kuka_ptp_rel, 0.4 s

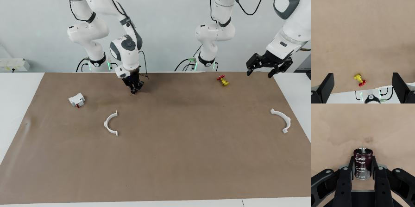R joints 19 -9 23 -151 6 143 61, 311 -125 19, 0 0 -100, -40 -92 0, 30. L joints -3 -1 4 -88 -2 83 11, 525 431 358, -9 -4 -100, -12 -99 5, 88. Camera 1036 -32 885, -58 4 -82, 3 100 2

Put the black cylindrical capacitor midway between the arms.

R: PTP_REL {A1 0.44, A2 -4.89, A3 -0.68, A4 1.63, A5 1.81, A6 -6.40, A7 -1.47}
R: GRIP(0.0)
